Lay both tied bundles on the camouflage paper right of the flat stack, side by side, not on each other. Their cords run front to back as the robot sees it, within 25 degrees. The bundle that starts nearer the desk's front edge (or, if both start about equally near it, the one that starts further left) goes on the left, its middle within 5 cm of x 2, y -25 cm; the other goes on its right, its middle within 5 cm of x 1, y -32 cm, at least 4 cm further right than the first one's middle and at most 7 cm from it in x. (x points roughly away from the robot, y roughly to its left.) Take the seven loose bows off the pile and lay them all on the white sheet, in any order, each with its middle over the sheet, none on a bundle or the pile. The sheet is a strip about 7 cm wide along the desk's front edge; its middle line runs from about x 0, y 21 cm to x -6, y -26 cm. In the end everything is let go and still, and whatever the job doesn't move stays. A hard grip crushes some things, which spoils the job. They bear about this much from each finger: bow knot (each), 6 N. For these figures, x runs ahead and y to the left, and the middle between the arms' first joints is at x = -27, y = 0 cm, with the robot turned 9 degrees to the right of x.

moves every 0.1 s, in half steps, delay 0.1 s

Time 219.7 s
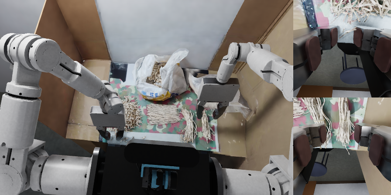C568 R581785340503597476600496493070e589620308 L457814319498597478600500494051e431631333

hold
hold
L500500500500500500508
hold
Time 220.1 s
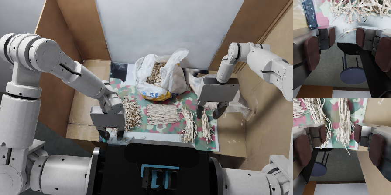C568 R581785340503597476600496493070e589620308 L457814319498597478600500494046e431631333

hold
L500500500500500500506
hold
L500500500500500500505
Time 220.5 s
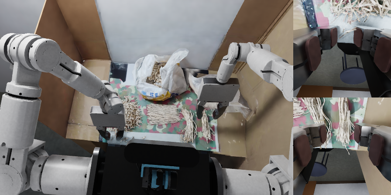C568 R581785340503597476600496493070e589620308 L457814319498597478600500494052e431631333

hold
hold
L500500500500500500509
hold
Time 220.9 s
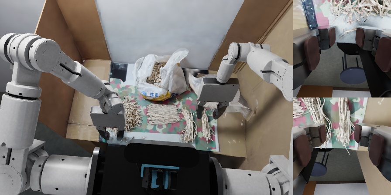C568 R581785340503597476600496493070e589620308 L457814319498597478600500494047e431631333

hold
L500500500500500500507
hold
hold
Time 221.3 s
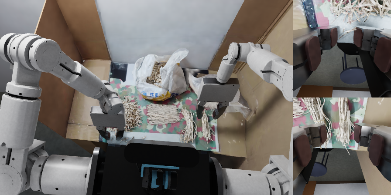C568 R581785340503597476600496493070e589620308 L457814319498597478600500494050e431631333

hold
hold
L500500500500500500507
hold
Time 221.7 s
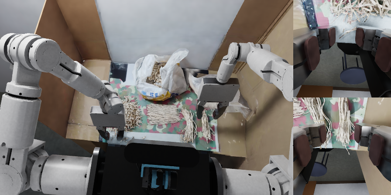C568 R581785340503597476600496493069e589620308 L457814319498597478600500494047e431630333

hold
L500500498500500500509
hold
L502484504502504500500
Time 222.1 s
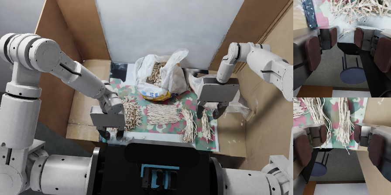C568 R581785340503597476600496493070e589620308 L457814319499597478600500494049e431629332

L505468510504506500505
L528430544518534494500
L547398576531560491506
L544440572529554491500
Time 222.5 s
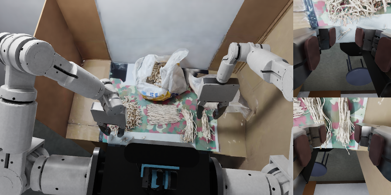C568 R581785340503597476600496493069e589620308 L462801328498599490595499470053e432622325

L533494553522540494500
L510518521510520499508
L500522504e533510491
L498514500
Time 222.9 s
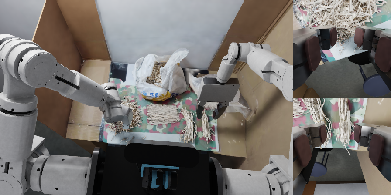C568 R581785340503597476600496493070e589620308 L466802334500600500588500453044e436617317

L498504498500500500509
hold
hold
L500500500500500500506
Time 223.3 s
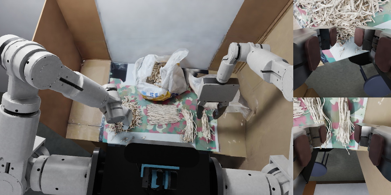C568 R581785340503597476600496493069e589620308 L467802334500600500588500453053e438618316

hold
L500500500500500500505
hold
hold
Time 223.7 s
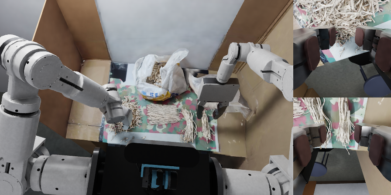C568 R581785340503597476600496493069e589620308 L467802334500600500588500453048e438618316

L500500500500500500509
hold
hold
L500500500500500500507
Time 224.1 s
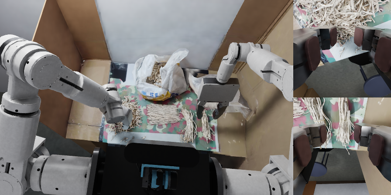C568 R581785340503597476600496493070e589620308 L467802334500600500588500453054e438618316

hold
hold
hold
hold
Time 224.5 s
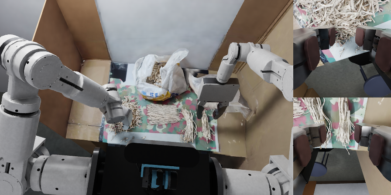C568 R581785340503597476600496493069e589620308 L466802334500600500588500453048e438618316

L500500500500500500508
hold
hold
L500500500500500500506
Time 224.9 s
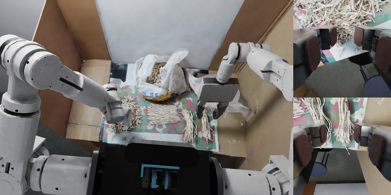C568 R581785340503597476600496493070e589620308 L466802334500600500588500453053e438618316

hold
L500500500500500500505
hold
hold
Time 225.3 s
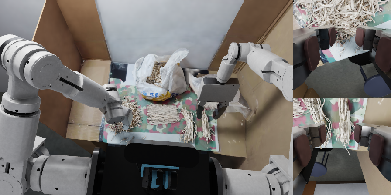C568 R581785340503597476600496493069e589620308 L466802334500600500588500453044e438618316

L500500500500500500508
hold
hold
L500500500500500500507
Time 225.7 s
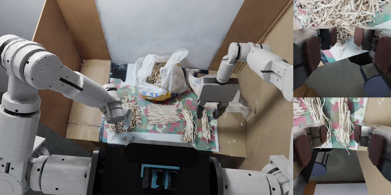C568 R581785340503597476600496493070e589620308 L466802334500600500588500453054e438618316

hold
hold
hold
hold
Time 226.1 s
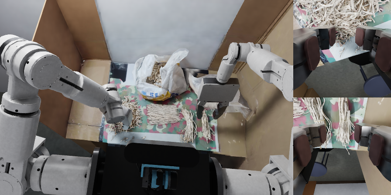C568 R581785340503597476600496493070e589620308 L466802334500600500588500453048e438618316

L500500500500500500508
hold
hold
L500500500500500500509
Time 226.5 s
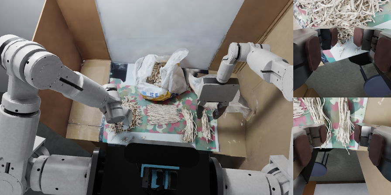C568 R581785340503597476600496493070e589620308 L466802334500600500588500453053e438618316

hold
hold
L500500500500500500505
hold
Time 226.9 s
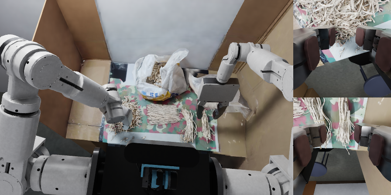C568 R581785340503597476600496493069e589620308 L466802334500600500588500453044e438618316

L500500500500500500506
hold
hold
L500500500500500500509
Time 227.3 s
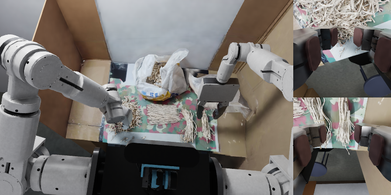C568 R581785340503597476600496493069e589620308 L466802334500600500588500453050e438618316

hold
hold
L500500500500500500506
hold
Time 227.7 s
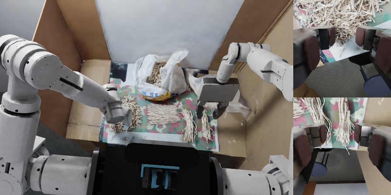C568 R581785340503597476600496493069e589620308 L466802334500600500588500453044e438618316

L500500500500500500506
hold
hold
L500500500500500500508
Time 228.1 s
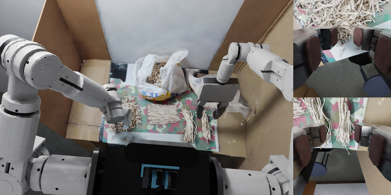C568 R581785340503597476600496493070e589620308 L466802334500600500588500453053e438618316

hold
hold
L500500500500500500508
hold
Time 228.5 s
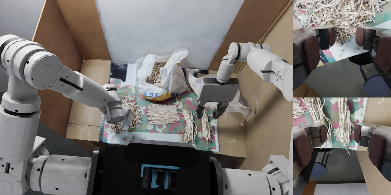C568 R581785340503597476600496493070e589620308 L466802334500600500588500453048e438618316

L500502500
L500504500
L498514500
L498522500500500500508
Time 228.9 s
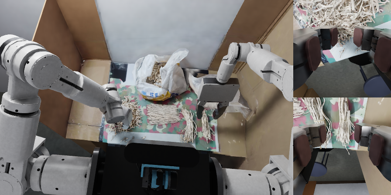C568 R581785340503597476600496493069e589620308 L467803334500600500588500453053e439618317

L496526500
L496526500
L498520500500500500509
L500512504
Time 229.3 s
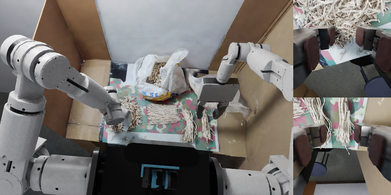C568 R581785340503597476600496493070e589620308 L466808334500600500588500453045e442621318

L503504506
L502502504
L502502502500500500495
L500502500500500500495
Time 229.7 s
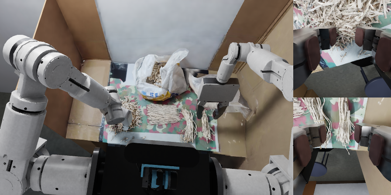C568 R581785340503597476600496493070e589620308 L466809335500600500588500453038e442622319

L500500500500500500505
L500500500500500500495
hold
hold
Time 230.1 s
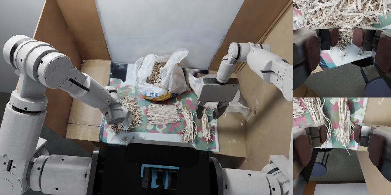C568 R581785340503597476600496493070e589620308 L466809335500600500588500453037e442622319

hold
hold
hold
hold
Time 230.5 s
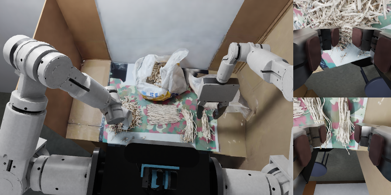C568 R581785340503597476600496493069e589620308 L466809335500600500588500453038e442622319

hold
hold
hold
hold
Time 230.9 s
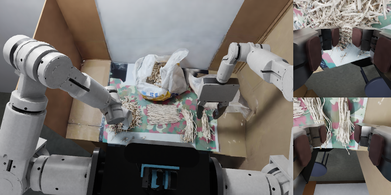C568 R581785340503597476600496493070e589620308 L466809335500600500588500453037e442622319

hold
hold
hold
hold
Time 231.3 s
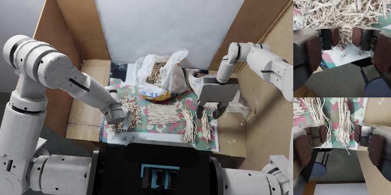C568 R581785340503597476600496493069e589620308 L466809335500600500588500453037e442622319

hold
hold
hold
hold
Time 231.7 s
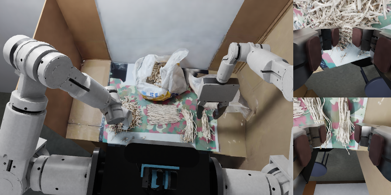C568 R581785340503597476600496493069e589620308 L466809335500600500588500453037e442622319

hold
hold
hold
hold
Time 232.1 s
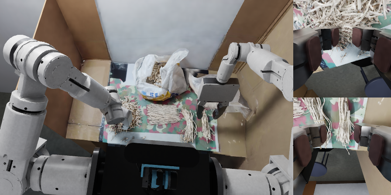C568 R581785340503597476600496493070e589620308 L466809335500600500588500453037e442622319

hold
hold
hold
hold
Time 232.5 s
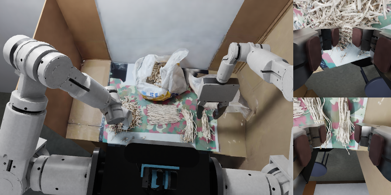C568 R581785340503597476600496493070e589620308 L466809335500600500588500453037e442622319

hold
hold
hold
hold
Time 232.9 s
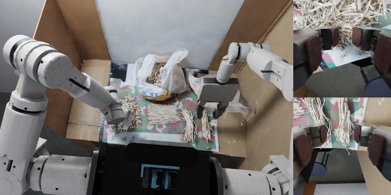C568 R581785340503597476600496493070e589620308 L466809335500600500588500453037e442622319

hold
hold
hold
hold
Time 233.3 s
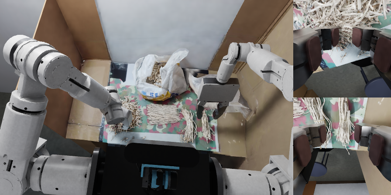C568 R581785340503597476600496493070e589620308 L466809335500600500588500453037e442622319

hold
hold
hold
hold
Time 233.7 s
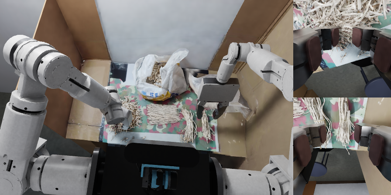C568 R581785340503597476600496493070e589620308 L466809335500600500588500453037e442622319

hold
hold
hold
hold
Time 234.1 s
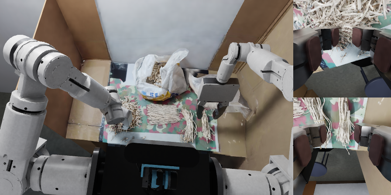C568 R581785340503597476600496493069e589620308 L466809335500600500588500453037e442622319

hold
hold
hold
hold
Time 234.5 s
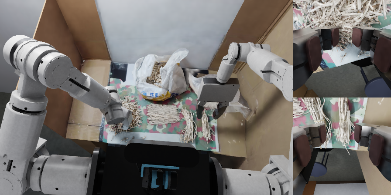C568 R581785340503597476600496493070e589620308 L466809335500600500588500453037e442622319

hold
hold
hold
hold
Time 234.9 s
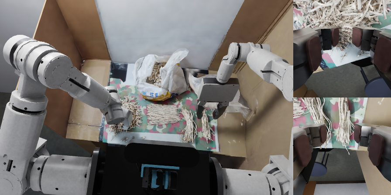C568 R581785340503597476600496493070e589620308 L466809335500600500588500453037e442622319

hold
hold
hold
hold
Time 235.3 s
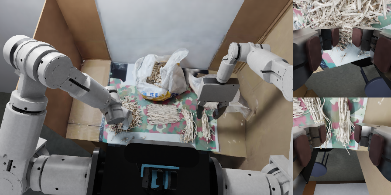C568 R581785340503597476600496493070e589620308 L466809335500600500588500453037e442622319

hold
hold
hold
hold
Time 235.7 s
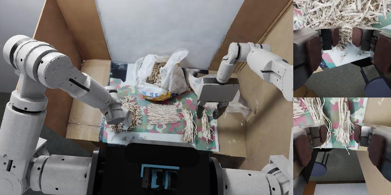C568 R581785340503597476600496493070e589620308 L466809335500600500588500453037e442622319

hold
hold
hold
hold
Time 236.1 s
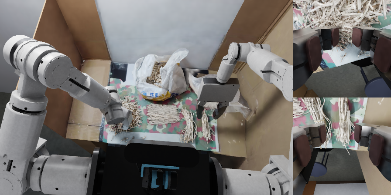C568 R581785340503597476600496493069e589620308 L466809335500600500588500453037e442622319

hold
hold
hold
hold
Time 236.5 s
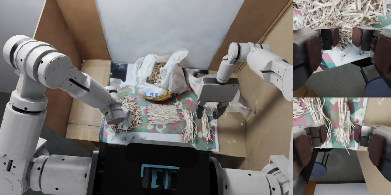C568 R581785340503597476600496493070e589620308 L466809335500600500588500453037e442622319

hold
hold
hold
hold
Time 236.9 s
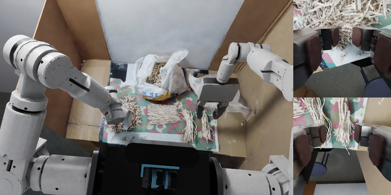C568 R581785340503597476600496493070e589620308 L466809335500600500588500453037e442622319

hold
hold
hold
hold
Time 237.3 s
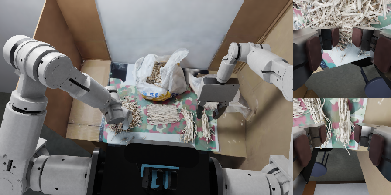C568 R581785340503597476600496493070e589620308 L466809335500600500588500453037e442622319

hold
hold
hold
hold
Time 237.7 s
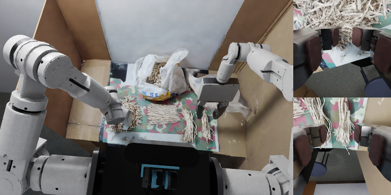C568 R581785340503597476600496493070e589620308 L466809335500600500588500453037e442622319

hold
hold
hold
hold
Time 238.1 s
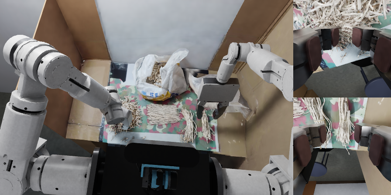C568 R581785340503597476600496493070e589620308 L466809335500600500588500453037e442622319

hold
hold
hold
hold
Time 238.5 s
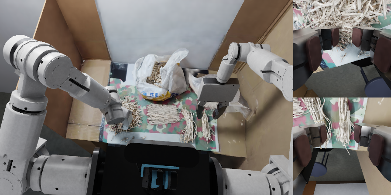C568 R581785340503597476600496493070e589620308 L466809335500600500588500453037e442622319

hold
hold
hold
hold
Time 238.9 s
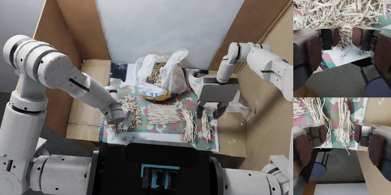C568 R581785340503597476600496493070e589620308 L466809335500600500588500453037e442622319

hold
hold
L500500500500500500496
hold
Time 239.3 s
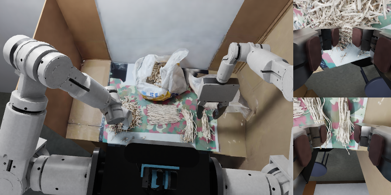C568 R581785340503597476600496493070e589620308 L466809335500600500588500453031e442622319

L500498500500500500509
hold
L502500500500500500509
hold
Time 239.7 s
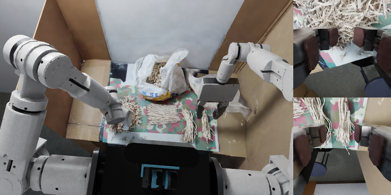C568 R581785340503597476600496493069e589620308 L466809335500600500588500453031e442622319

hold
L500500500500500500506
hold
L500500500500500500505
